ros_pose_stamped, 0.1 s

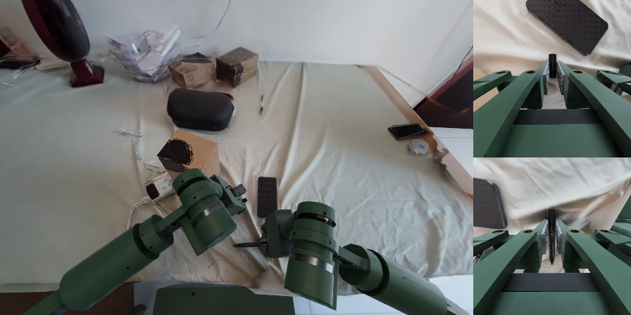R 358 -121 24, 0 7 -100, -100 -4 0, 11. L 487 -50 34, 20 -31 -93, -85 -53 0, 13. Camera 291 -10 639, 53 -4 -84, -2 -100 4
right_pose: {position: {x: 0.3582, y: -0.1213, z: 0.0238}, orientation: {x: -0.721, y: 0.692, z: 0.024, w: 0.023}}
right_gripper: {position: 0.0114}
left_pose: {position: {x: 0.4872, y: -0.0499, z: 0.0339}, orientation: {x: 0.860, y: -0.474, z: 0.165, w: 0.091}}
left_gripper: {position: 0.0131}

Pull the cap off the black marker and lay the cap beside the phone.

right_pose: {position: {x: 0.3581, y: -0.1211, z: 0.0189}, orientation: {x: -0.722, y: 0.691, z: 0.024, w: 0.022}}
right_gripper: {position: 0.0000}
left_pose: {position: {x: 0.4884, y: -0.0507, z: 0.0213}, orientation: {x: 0.860, y: -0.475, z: 0.164, w: 0.090}}
left_gripper: {position: 0.0000}
